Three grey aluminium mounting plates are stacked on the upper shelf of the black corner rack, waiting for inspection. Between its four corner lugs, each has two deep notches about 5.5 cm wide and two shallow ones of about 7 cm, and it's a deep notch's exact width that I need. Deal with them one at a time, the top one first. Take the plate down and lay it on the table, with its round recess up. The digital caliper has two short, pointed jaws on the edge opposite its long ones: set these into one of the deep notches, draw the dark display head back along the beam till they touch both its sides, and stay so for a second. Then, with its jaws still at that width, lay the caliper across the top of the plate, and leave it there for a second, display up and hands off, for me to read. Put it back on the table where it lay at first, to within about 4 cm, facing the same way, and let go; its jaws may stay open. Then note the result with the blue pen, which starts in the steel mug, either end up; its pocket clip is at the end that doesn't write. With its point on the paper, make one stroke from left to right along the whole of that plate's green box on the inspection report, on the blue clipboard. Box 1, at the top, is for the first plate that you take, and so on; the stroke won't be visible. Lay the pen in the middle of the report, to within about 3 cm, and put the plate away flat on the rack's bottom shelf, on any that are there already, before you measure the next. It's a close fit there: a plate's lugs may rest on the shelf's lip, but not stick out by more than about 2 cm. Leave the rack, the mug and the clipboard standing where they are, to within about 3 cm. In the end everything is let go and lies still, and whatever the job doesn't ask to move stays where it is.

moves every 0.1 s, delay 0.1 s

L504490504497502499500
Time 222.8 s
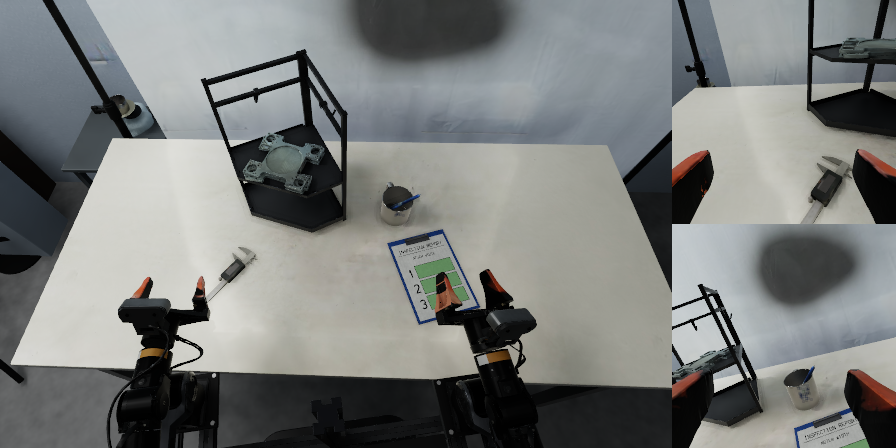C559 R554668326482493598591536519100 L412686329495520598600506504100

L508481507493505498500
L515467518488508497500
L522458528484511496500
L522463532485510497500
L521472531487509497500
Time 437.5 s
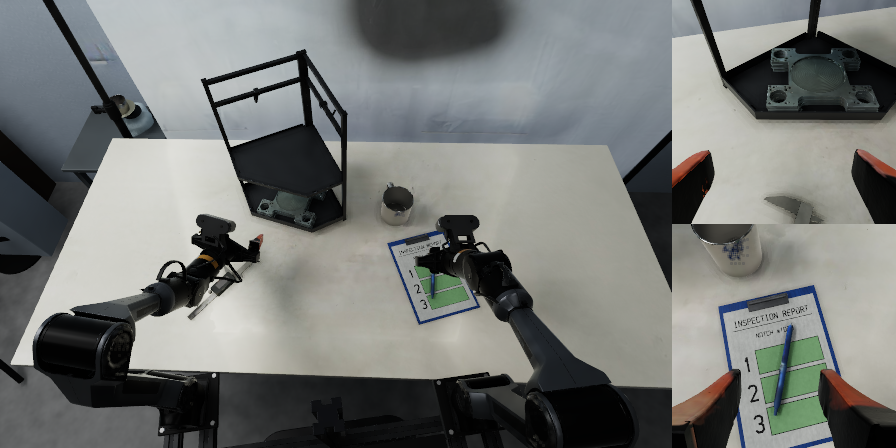C559 R555700349496585552600503503059 L436707370525553581595500470098

done
